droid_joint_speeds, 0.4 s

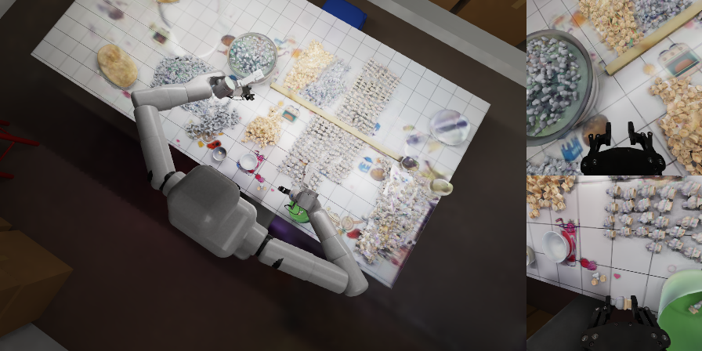R joints 62 78 -88 -134 145 34 -49, 229 -169 127, 2 35 -94, 8 -93 -35, 33. L joints -91 51 111 -85 -90 38 8, 571 253 130, 53 -15 -84, -50 -85 -16, 29. Camera 110 -128 1303, 11 7 -99, 54 -84 0

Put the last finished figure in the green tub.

[0.06, 0.45, 0.05, 0.01, 0.00, 0.45, 0.14, 1.00, -0.01, 0.00, 0.01, -0.37, -0.10, 0.14, 0.23, 0.60]
